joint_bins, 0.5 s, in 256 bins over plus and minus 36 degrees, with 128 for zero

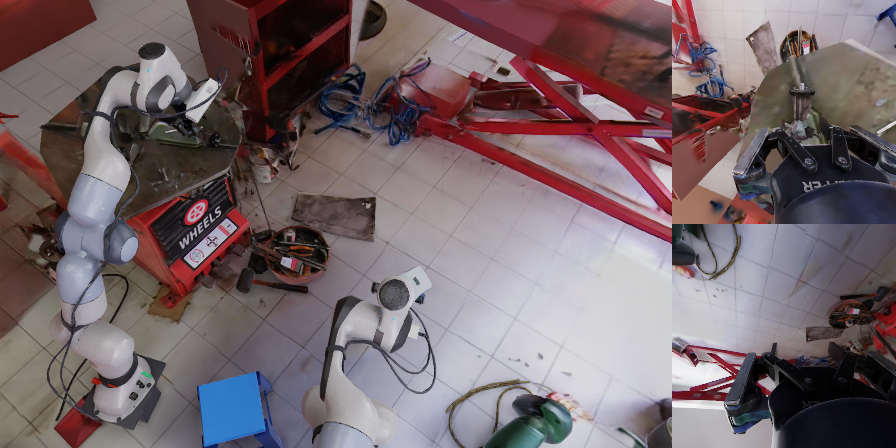R joints -1 -64 -7 -159 -5 126 -5, 349 -432 -99, 49 -1 -87, -1 100 -2, 88. L joints -9 19 2 -51 -1 84 -86, 656 296 73, 23 -4 -97, -96 17 -24, 63. Camera -377 -455 1252, 55 16 -82, 28 -96 0

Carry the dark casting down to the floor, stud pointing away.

128 128 128 128 128 128 128 255 128 132 128 130 127 122 130 181
